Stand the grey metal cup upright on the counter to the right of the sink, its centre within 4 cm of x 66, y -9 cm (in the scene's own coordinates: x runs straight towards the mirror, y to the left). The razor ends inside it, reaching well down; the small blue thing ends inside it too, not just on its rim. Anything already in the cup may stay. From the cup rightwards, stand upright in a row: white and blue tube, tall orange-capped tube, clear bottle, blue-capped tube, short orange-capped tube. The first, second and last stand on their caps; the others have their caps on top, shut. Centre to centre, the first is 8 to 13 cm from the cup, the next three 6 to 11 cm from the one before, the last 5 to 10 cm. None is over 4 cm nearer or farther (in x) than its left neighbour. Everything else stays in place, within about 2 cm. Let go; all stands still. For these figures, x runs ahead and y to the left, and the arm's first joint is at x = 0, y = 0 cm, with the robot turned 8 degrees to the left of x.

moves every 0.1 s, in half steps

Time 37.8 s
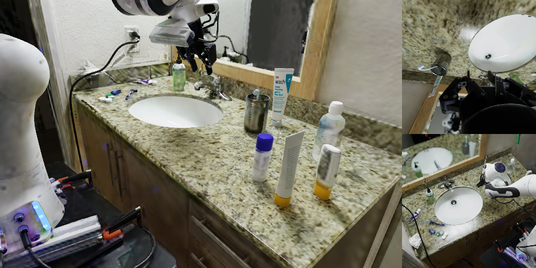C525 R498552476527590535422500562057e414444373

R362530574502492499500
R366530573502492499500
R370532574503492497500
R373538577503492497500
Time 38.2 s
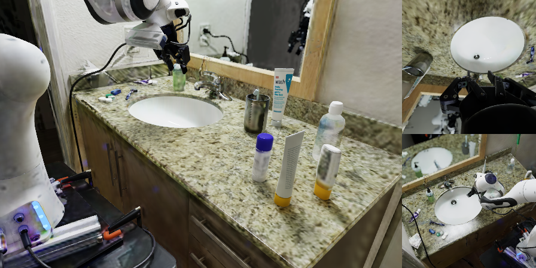C525 R478554490527588539418499558056e412444376

R375542580501492496500
R377544580500492498495
R380544583500492498495
R382542590500492498495
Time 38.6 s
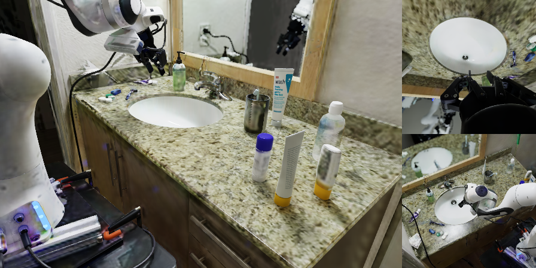C525 R458559502526587542416499554050e411445383

R385542595501492496500
R387542597501492496500
R388544600501492496500
R390546600501492496500
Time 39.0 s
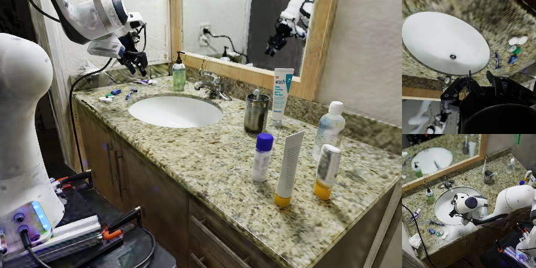C525 R438564516524586545413499549049e411448393

R390548600501492496500
R393550599501494494500
R394552599501494494500
R405550591500496492500
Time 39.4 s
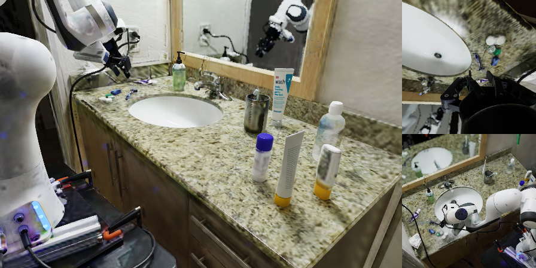C525 R419569530521585549410497544049e410453405

R416548586498496491500
R433544576498496491500
R446542567499498489500
R464538553499498489500
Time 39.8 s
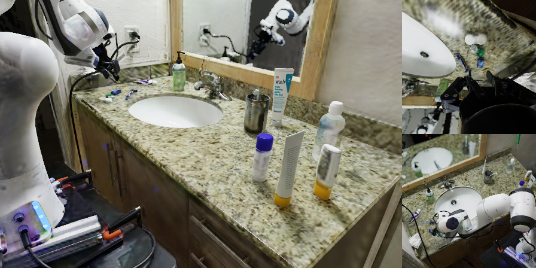C525 R406575541519585550409497541049e408458415

R475536541499500489500
R494526525499502489500
R509518515499502489500
R517510506498502491500
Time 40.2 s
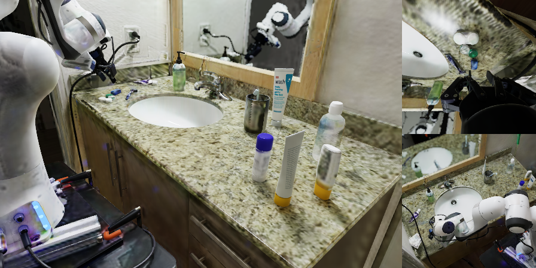C525 R401579545519584550408497540049e406462420

R520504501498502491500
R519502499498502491500
R517504496498502491500
R516504496498502491500
R516506496498502491500
R516506496498502491500
R516506496498502491500
R516506496498502491500
